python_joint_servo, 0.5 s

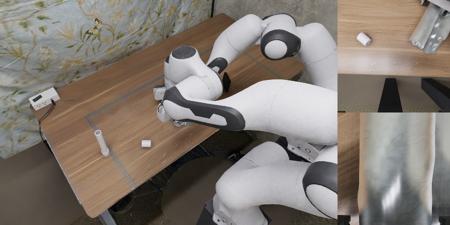R joints 20 46 11 -100 -14 143 111, 562 83 26, -1 -2 -100, -46 -89 2, 78. L joints -1 -38 1 -159 -1 120 44, 326 245 304, -2 -2 -100, 1 -100 2, 78. Camera -57 622 1035, 45 -37 -81, -63 -78 0
right.servo_j([0.355, 0.800, 0.189, -1.745, -0.239, 2.504, 1.942])
right.gripper.move(0.078)
left.servo_j([-0.020, -0.666, 0.018, -2.775, -0.010, 2.093, 0.771])
left.gripper.move(0.078)

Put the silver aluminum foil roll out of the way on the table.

right.servo_j([0.352, 0.790, 0.190, -1.757, -0.238, 2.521, 1.941])
right.gripper.move(0.000)
